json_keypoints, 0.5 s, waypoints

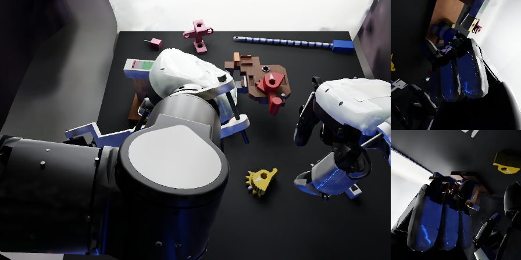R 344 -98 80, 14 70 -70, -99 16 -3, 45, tips 39 107 69, 43 37 75, 23 74 4, 38 72 -9, 49 71 -26. L 353 60 105, -3 -25 -97, 99 -15 0, 42, tips 33 -106 76, 34 -38 78, 17 -76 7, 31 -76 -4, 42 -80 -24. Camera 138 46 463, 56 0 -83, -4 -100 -3
{"right": {"points": [327.7, -182.2, 163.6, 376.2, -103.1, 80.8, 311.8, -92.8, 78.6], "thumb": [39.3, 107.3, 68.9], "index": [42.6, 36.9, 74.6], "middle": [23.0, 74.3, 4.5], "ring": [38.0, 71.8, -9.5], "little": [49.4, 70.5, -26.0]}, "left": {"points": [357.0, 89.6, 220.8, 383.8, 55.2, 104.8, 322.3, 64.3, 104.5], "thumb": [32.9, -106.4, 75.8], "index": [33.9, -37.9, 77.7], "middle": [17.2, -76.4, 7.4], "ring": [31.0, -75.6, -3.8], "little": [42.3, -79.5, -24.2]}}

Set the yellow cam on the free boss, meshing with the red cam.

{"right": {"points": [324.2, -161.8, 130.2, 372.9, -83.6, 45.5, 302.8, -72.5, 45.2], "thumb": [39.4, 106.6, 68.8], "index": [42.6, 37.6, 74.5]}, "left": {"points": [356.8, 89.8, 220.6, 386.7, 54.9, 104.6, 319.0, 64.9, 104.3], "thumb": [32.9, -105.8, 75.7], "index": [33.9, -38.3, 77.6]}}
